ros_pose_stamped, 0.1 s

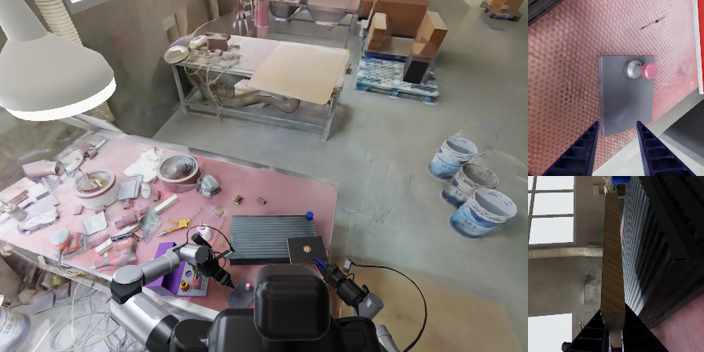R 383 -220 145, 83 54 -8, -8 -4 -100, 13. L 291 166 72, -14 -51 -85, -54 -68 50, 42. Camera -73 43 1234, 66 -3 -75, -2 -100 2
right_pose: {position: {x: 0.3832, y: -0.2198, z: 0.1451}, orientation: {x: -0.646, y: 0.354, z: -0.320, w: 0.596}}
right_gripper: {position: 0.0130}
left_pose: {position: {x: 0.2910, y: 0.1662, z: 0.0721}, orientation: {x: 0.915, y: -0.294, z: 0.010, w: 0.276}}
left_gripper: {position: 0.0415}

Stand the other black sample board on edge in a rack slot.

right_pose: {position: {x: 0.3914, y: -0.2147, z: 0.1733}, orientation: {x: -0.700, y: 0.338, z: -0.273, w: 0.567}}
right_gripper: {position: 0.0000}
left_pose: {position: {x: 0.2908, y: 0.1663, z: 0.0721}, orientation: {x: 0.915, y: -0.294, z: 0.010, w: 0.276}}
left_gripper: {position: 0.0424}
